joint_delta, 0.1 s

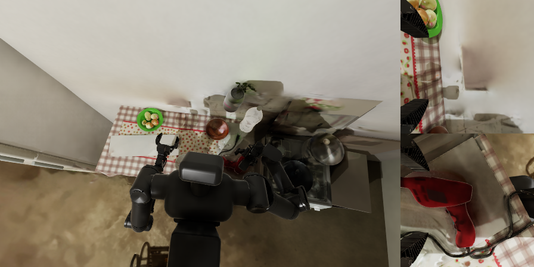R joints 19 -52 2 -120 42 -34 85, 230 -291 120, -6 8 -99, 54 84 4, 104. L joints 39 11 1 -115 6 -2 -3, 365 240 154, 95 -12 -28, -14 -99 -3, 105. Camera -3 5 1350, 31 2 -95, 8 -100 1

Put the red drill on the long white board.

R518491505500508495500501
